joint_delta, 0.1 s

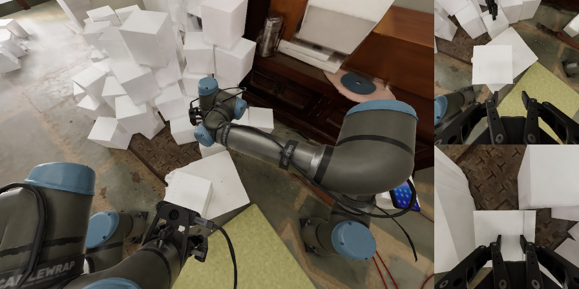R joints -32 -121 -77 -71 92 -44, 469 79 149, -1 5 -100, 98 21 0, 46. L joints -165 -66 -107 -91 102 -61, 12 98 358, 25 -7 -97, -25 -97 0, 59. Camera 33 9 829, 47 4 -88, 4 -100 -2

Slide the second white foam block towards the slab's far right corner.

R501502501495500501499 L500500500500500500501
